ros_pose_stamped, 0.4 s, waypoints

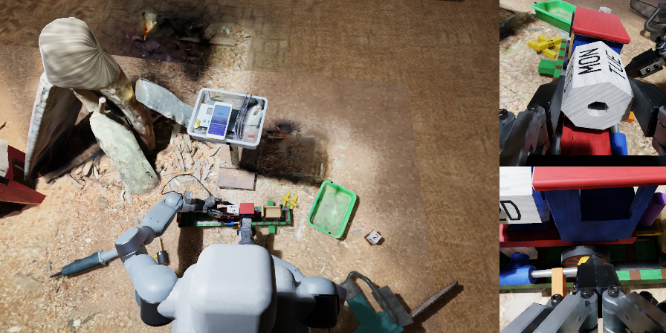R 348 -4 116, 66 2 -75, 5 -100 1, 0. L 398 71 153, -2 -96 -26, -97 -5 24, 51. Camera 25 -30 1568, 40 1 -92, 3 -100 0
right_pose: {position: {x: 0.3483, y: -0.0040, z: 0.1160}, orientation: {x: -0.935, y: -0.023, z: -0.353, w: 0.004}}
right_gripper: {position: 0.0000}
left_pose: {position: {x: 0.3981, y: 0.0707, z: 0.1533}, orientation: {x: 0.624, y: -0.492, z: 0.366, w: 0.485}}
left_gripper: {position: 0.0511}

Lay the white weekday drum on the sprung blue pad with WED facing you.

right_pose: {position: {x: 0.3480, y: -0.0041, z: 0.1159}, orientation: {x: -0.935, y: -0.023, z: -0.353, w: 0.004}}
left_pose: {position: {x: 0.3971, y: 0.0645, z: 0.1437}, orientation: {x: 0.625, y: -0.493, z: 0.364, w: 0.483}}
left_gripper: {position: 0.0103}
